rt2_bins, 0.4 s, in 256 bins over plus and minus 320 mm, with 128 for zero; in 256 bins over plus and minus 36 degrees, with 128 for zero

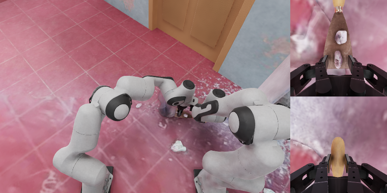R 385 -327 78, 1 4 -100, -96 27 0, 27. L 428 -180 86, 0 1 -100, -96 28 0, 41. Camera -146 27 1191, 53 3 -85, 3 -100 -1

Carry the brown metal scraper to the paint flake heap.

0 128 128 128 128 128 128 254 128 128 144 128 128 128 132
